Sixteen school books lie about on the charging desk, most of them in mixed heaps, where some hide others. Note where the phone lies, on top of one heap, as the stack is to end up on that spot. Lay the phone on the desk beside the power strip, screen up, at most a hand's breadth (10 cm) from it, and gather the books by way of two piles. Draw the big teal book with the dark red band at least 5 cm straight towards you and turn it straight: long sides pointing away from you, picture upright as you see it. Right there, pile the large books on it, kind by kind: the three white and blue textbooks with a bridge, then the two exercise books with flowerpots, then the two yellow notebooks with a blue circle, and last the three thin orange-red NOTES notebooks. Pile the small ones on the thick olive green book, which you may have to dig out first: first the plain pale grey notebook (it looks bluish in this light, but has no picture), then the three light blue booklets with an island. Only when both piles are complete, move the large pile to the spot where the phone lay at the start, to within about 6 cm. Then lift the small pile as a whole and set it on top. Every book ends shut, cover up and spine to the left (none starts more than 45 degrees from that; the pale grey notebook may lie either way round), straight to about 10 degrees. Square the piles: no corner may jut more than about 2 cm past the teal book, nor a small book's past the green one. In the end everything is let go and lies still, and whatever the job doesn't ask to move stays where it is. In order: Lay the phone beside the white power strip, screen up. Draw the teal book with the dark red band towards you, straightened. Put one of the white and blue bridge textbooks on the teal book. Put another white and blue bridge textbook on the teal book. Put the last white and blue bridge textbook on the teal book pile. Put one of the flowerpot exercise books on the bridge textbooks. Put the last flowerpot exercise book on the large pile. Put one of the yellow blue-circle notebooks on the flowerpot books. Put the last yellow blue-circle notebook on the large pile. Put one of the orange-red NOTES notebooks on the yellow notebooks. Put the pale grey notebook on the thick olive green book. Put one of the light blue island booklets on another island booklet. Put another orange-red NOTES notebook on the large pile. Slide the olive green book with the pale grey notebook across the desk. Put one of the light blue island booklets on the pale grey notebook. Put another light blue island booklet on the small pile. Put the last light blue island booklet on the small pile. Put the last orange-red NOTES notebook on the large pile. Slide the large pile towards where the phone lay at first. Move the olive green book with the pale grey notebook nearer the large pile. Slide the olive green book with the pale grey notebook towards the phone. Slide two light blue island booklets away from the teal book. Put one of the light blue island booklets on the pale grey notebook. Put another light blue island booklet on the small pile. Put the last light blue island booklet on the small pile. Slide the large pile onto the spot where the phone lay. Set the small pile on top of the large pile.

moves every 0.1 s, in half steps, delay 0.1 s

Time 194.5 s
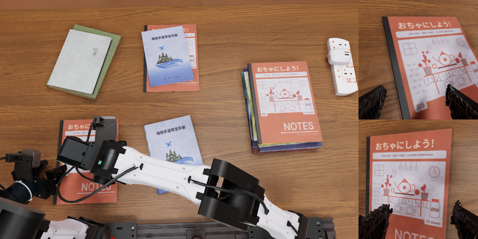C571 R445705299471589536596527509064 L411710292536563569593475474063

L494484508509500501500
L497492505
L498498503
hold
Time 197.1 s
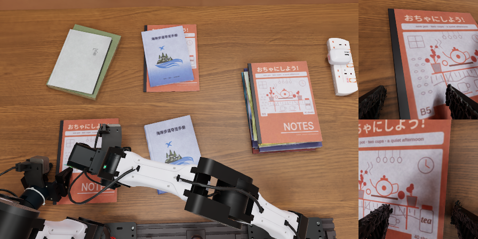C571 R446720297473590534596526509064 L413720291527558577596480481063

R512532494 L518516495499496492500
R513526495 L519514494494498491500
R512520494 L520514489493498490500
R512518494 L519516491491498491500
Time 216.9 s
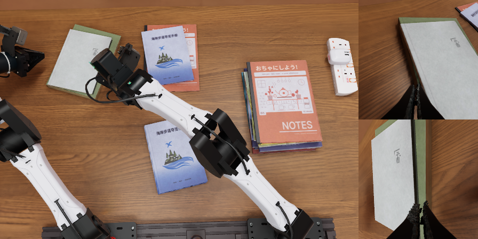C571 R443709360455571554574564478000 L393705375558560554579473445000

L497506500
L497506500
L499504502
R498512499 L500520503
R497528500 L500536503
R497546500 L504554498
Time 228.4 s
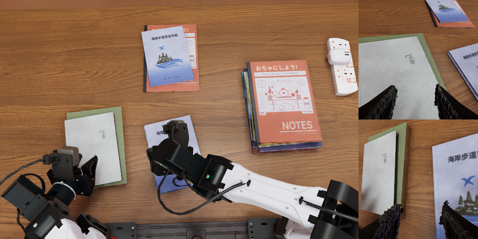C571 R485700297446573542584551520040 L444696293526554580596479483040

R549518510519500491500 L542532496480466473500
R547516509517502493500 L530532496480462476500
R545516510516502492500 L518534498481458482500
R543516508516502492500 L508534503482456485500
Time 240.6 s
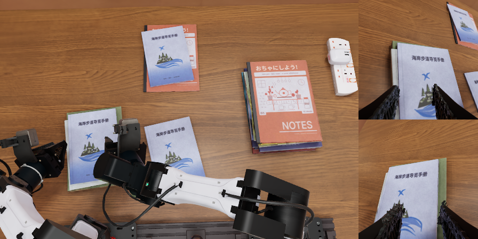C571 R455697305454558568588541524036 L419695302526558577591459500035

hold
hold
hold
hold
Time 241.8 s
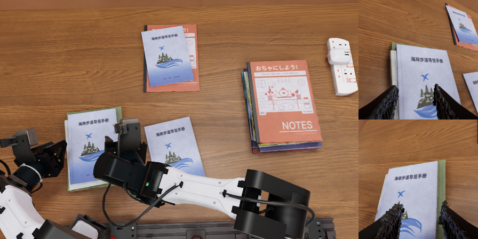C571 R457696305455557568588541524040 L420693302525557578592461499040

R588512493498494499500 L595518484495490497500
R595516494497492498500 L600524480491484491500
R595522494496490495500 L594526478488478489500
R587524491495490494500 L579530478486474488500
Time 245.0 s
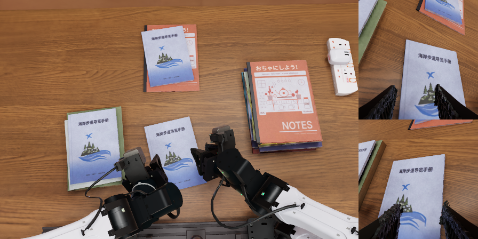C571 R512705300445560559584541536040 L479703294505561579590463522040

R501518498 L503520500
R501536498 L506536499
R503556495 L504552498
R505562493498502496500 L501560498498502503500
R505556493 L498554499
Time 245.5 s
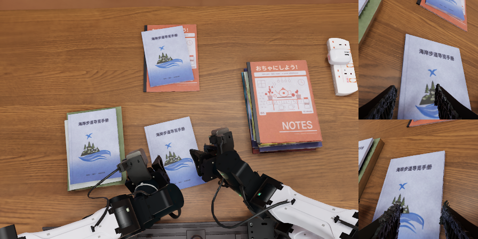C571 R512713300445559559583542536040 L480711294506560580590462522040

R506550495 L497546498
R507536497 L497534498
R506528499 L498528499
R503520500 L500522500
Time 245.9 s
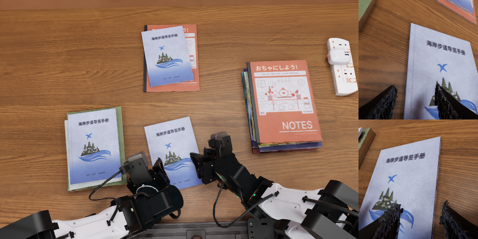C571 R512719300445560558584541536040 L480717294505561579590462523040

R502518501 L498520499
R504518501 L498518499
R504518501 L500518497
R504518501 L501518498
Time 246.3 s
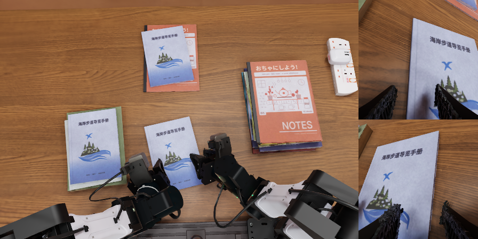C571 R512721300445560558583542536040 L480719294505560580590462523040

R502518501 L500518500
R504516498 L500516497
R508516496496502495500 L497516493494506505500
R509516494497502493500 L497516490494506505500
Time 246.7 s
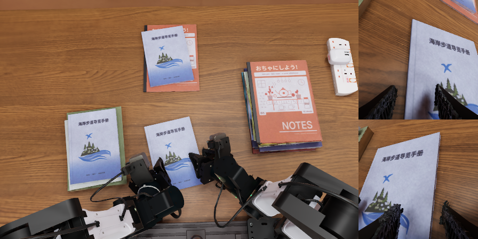C571 R511721301444558560583542537040 L480719295505558581589461523040

R509516494497502493500 L497516490494506505500
R509516494496502492500 L497516490494506505500
R509516494495502494500 L497516490493506507500
R508514496496502495500 L497516490492506504500
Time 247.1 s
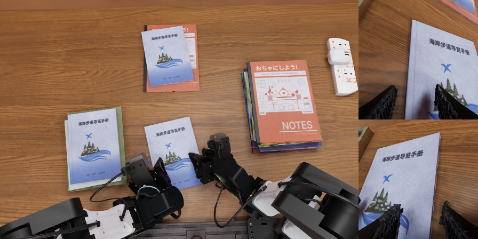C571 R511721301444558560583542537040 L480719295505558581589461522040

R508512496 L496516492492504504500
R508512496496502495500 L496514492492504504500
R508512496 L499514492493504503500
R507510497 L499514492493504503500
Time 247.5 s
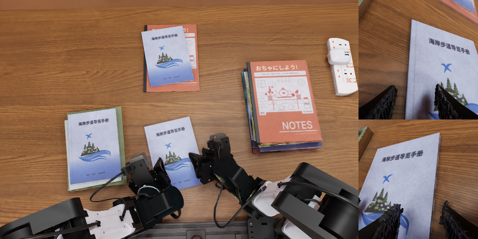C571 R511721301445558560583542537040 L480719295505558581590462522040

R505510496 L499514492493504503500
R505510496 L497512493493502503500
R506510495 L497512493493502503500
R506510495 L499512494494502501500
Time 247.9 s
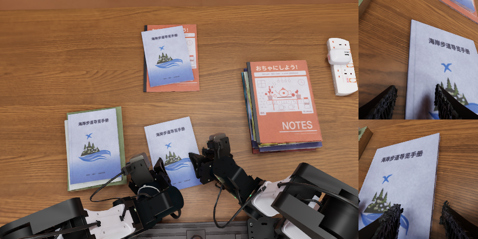C571 R511721301445558560583541537040 L480719295505558581590462521040

R506510495 L500512493494502501500
R506510495 L499512492494502501500
R506510495 L497510493494502501500
R506510495 L499510494493502500500
R506510495 L497512493493502500500
R506510495 L500512493493502500500
R495508494 L517512493491504499500
R481506492496502499500 L533512494490504497500
R470500486492496504500 L544506497490506490500
R462496481490490510500 L555502495488508482500
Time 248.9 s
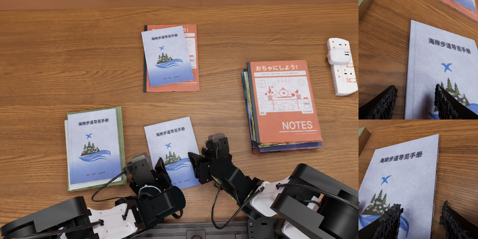C571 R510721301448558562585539535040 L481719295502558582591466522040

R455490473488482516500 L561500489486512475500
R447486468486476520500 L573498490484514471500
R441482466485474521500 L576494490485514470500
R434478461485470524500 L581490489484514467500
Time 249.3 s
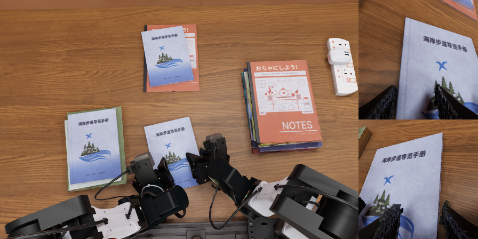C571 R509721301447558561585541535041 L483719295504558581591464521040

R434474461485470524500 L580490490484514467500
R437476461487470522500 L579486489484514467500
R435464464487470522500 L580476490485514465500
R434452465488470524500 L582468492487514464500
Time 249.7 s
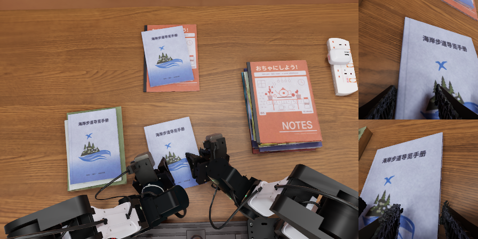C571 R509721301447559561585541534041 L483719295505560580591465521040

R431438466490470527500 L582454494489514463500
R430426470494472530500 L583442500494512464500
R428410476497474532500 L578426504498508464500
R426394484500476534500 L574410510503504465500
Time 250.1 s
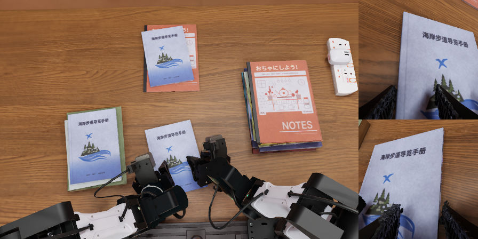C571 R511721296447566554585540534041 L484719291509567574592466520041

R421370493505478535500 L566390517507502466500
R419354497508480537500 L559378520511500466500
R412336499510482539500 L545366522511502466500
R407328500510482539500 L533358523513502468500
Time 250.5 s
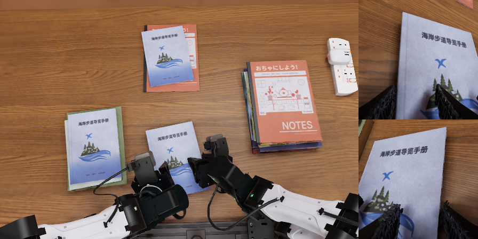C571 R510714295448568552585540534041 L484711291510568573592466520041

R390334503511486540500 L514368525513506468500
R377346504511488540500 L499382526512512469500
R366370499508488537500 L488406524511518474500
R361392495502488536500 L486424520512526476500
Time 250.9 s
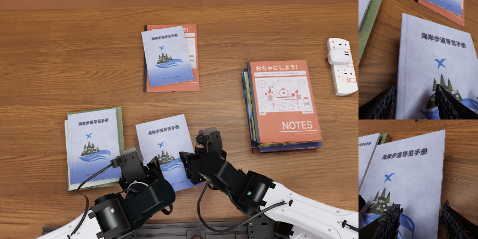C571 R502702298448565556586539534041 L476700293511566575590461521041

R366410489500486534500 L490442515509530480500
R368414485497486535500 L494456508510536483500
R376416486499486536500 L505464503509538484500
R377412487501486537500 L510468500509542487500
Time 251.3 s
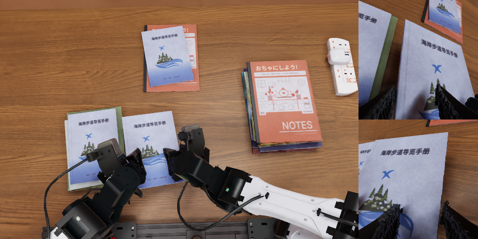C571 R492701299450566557587539531041 L465696296514562577588457519041

R383412489501486537500 L516470499509542487500
R385410490501488537500 L517468500510542485500
R386410491502488536500 L520468499510542485500
R386408491502488536500 L523468499512542486500
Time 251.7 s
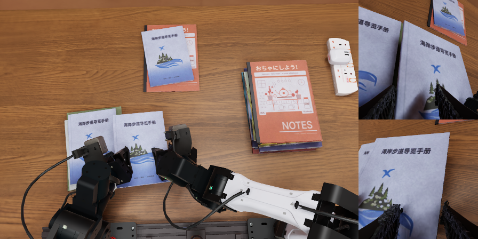C571 R484702300451566557587539530041 L457696298517562576589457515041

R388410489502488536500 L524466500513542485500
R388408489503488537500 L524464500516542484500
R386410488502490536500 L522462503518542485500
R385412490502490536500 L520458507518542485500
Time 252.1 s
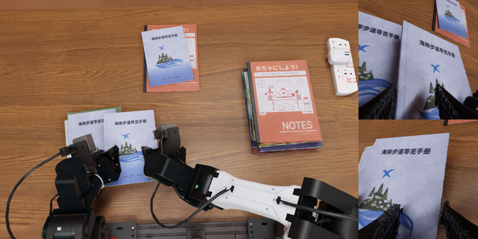C571 R478702300452566558588539529041 L451696298519562577589457513041

R380410489502490536500 L512454511520542485500
R378408490501490537500 L505444518525540486500
R369406488501490537500 L493436524530540489500
R363410486501490537500 L483428532535538493500
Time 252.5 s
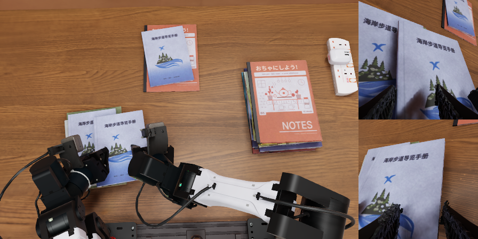C571 R470702302454565560588538527041 L443699298523564573587453514041

R359416484499490536500 L475434536538538495500
R359420481499490536500 L469438537540536496500
R362436481497490535500 L469456537537534497500
R367450480497490535500 L467472536534530500500
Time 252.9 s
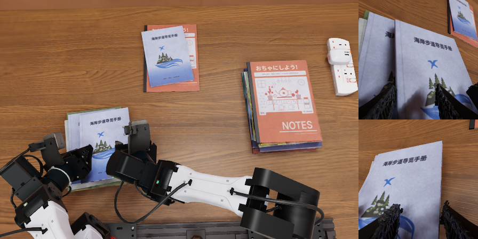C571 R459703305456564562589538525041 L432700300527563573587452509041

R389470478497490532500 L486492530532526500500
R408482474498488530500 L501506523528522498500
R422480475498488530500 L514508515524518497500
R433478477498488528500 L523518502514512490500
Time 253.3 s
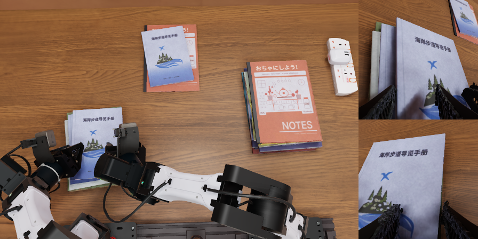C571 R453712305457565563590537523041 L427706303530559575589454501041

R437470475498488528500 L526510501512510489500
R439470472496486527500 L528504502511510488500
R453478477496488519500 L515496506509506494500
R465486483497492515500 L504492508507504500500
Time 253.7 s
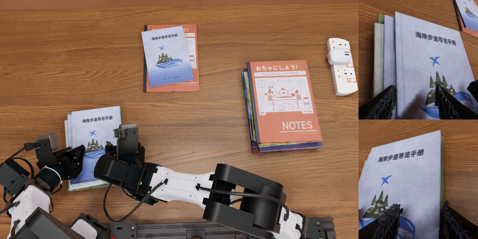C571 R453712306458562566590538522041 L426709303529559575590456500041

R478488489499494512500 L495494504505502503500
R490492497501498508500 L483494503503498507500
R498486499501498508500 L467486509506498512500
R504476501500498510500 L451476514512500518500
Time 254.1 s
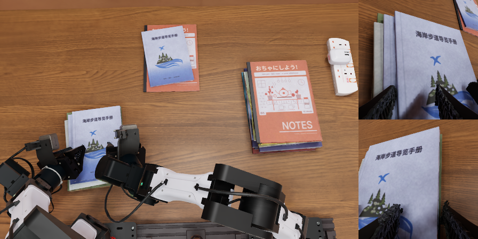C571 R454715306458563565590537522041 L427710302530559575590456499041

R499454504502498514500 L432456523518500527500
R500434507503498517500 L414436532522498538500
R487404508504496522500 L416406539526498543500
R473372510508496527500 L425384540528500544500
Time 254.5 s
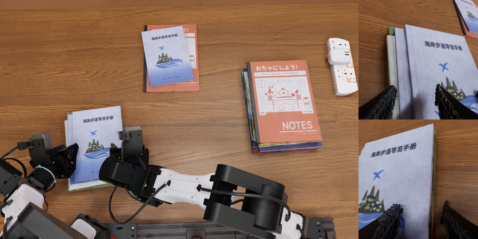C571 R456714305458563565590537523041 L420706305525557579593464497041

R481364509505496521500 L478398507505500511500
R493372507501498508500 L530426472481498475500
R484390508504498512500 L522450479488498482500
R469400512507498522500 L486456502504498505500
